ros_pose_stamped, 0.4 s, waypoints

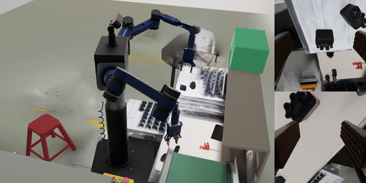R 366 -269 75, 0 8 -100, -95 -32 -3, 51. L 495 294 304, -10 -27 -96, 93 -36 0, 70. Base. Camera 187 -1534 1352, -4 82 -56, 100 4 0
right_pose: {position: {x: 0.3660, y: -0.2690, z: 0.0752}, orientation: {x: -0.811, y: 0.583, z: 0.022, w: 0.033}}
right_gripper: {position: 0.0506}
left_pose: {position: {x: 0.4948, y: 0.2943, z: 0.3035}, orientation: {x: 0.816, y: 0.559, z: -0.119, w: 0.084}}
left_gripper: {position: 0.0704}
base: {forward: 0.0000, left: 0.0000, turn_left: 0.000}

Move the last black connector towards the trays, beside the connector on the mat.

right_pose: {position: {x: 0.3201, y: -0.3389, z: 0.0914}, orientation: {x: -0.925, y: 0.379, z: 0.001, w: 0.010}}
right_gripper: {position: 0.0524}
left_pose: {position: {x: 0.4949, y: 0.2942, z: 0.3037}, orientation: {x: 0.816, y: 0.559, z: -0.119, w: 0.084}}
left_gripper: {position: 0.0707}
base: {forward: 0.0000, left: 0.0000, turn_left: -0.001}
